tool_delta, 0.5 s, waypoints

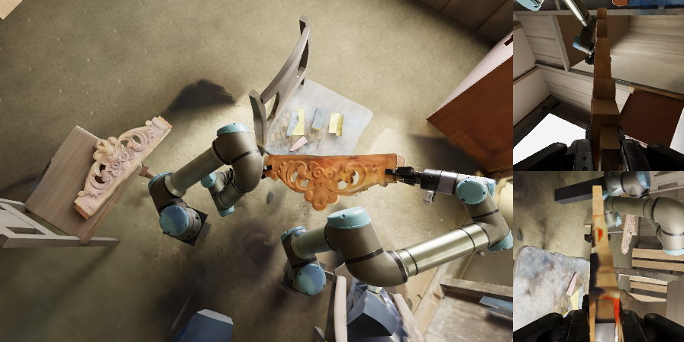R 505 1174 264, -80 52 31, -49 -85 19, 23. L 69 1444 342, 87 -49 7, 49 85 -18, 24. Camera 1529, 0 97 22, 100 0 0

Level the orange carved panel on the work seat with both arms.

R489469511493503500477 L497502492494498502476
